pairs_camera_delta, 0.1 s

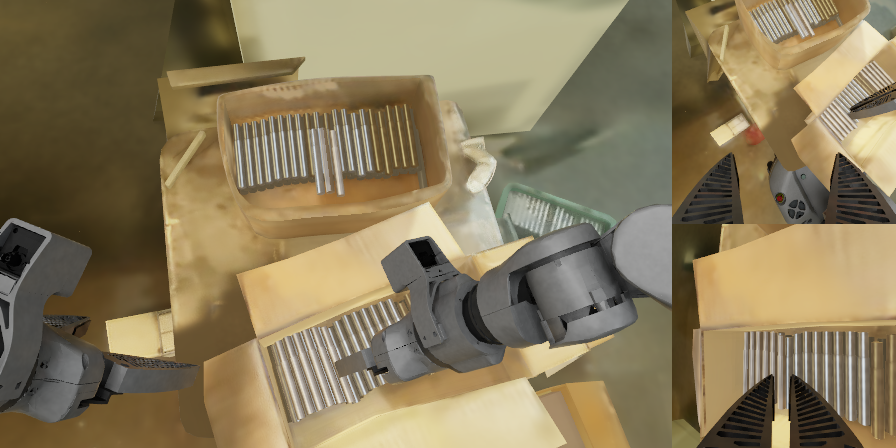R 20 176 699, -49 39 78, 81 -14 57, 19. L -200 125 554, 20 19 96, 92 31 -25, 119. Base. Camera 1508, 3 -32 -95

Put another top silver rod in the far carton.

R: position x=-6 y=-1 z=+7 rotation rx=+0.1 ry=-0.1 rz=+0.1 grip=-1 | L: position x=+0 y=+0 z=+0 | base forward=+0 left=+0 turn_left=+0.0
